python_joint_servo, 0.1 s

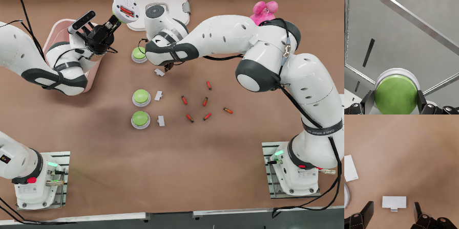R joints 55 43 -8 -89 6 131 88, 458 3 52, -1 -1 -100, -67 -74 1, 64. L joints -34 4 1 -147 -141 58 119, 344 105 527, 1 -62 78, -84 42 34, 66. Camera -272 -23 1195, 39 -1 -92, -5 -100 -1
right.servo_j([0.961, 0.744, -0.135, -1.548, 0.101, 2.284, 1.537])
right.gripper.move(0.064)
left.servo_j([-0.586, 0.070, 0.022, -2.573, -2.462, 1.011, 2.075])
left.gripper.move(0.066)

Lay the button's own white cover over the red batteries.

right.servo_j([0.961, 0.792, -0.130, -1.541, 0.104, 2.331, 1.537])
left.gripper.move(0.027)
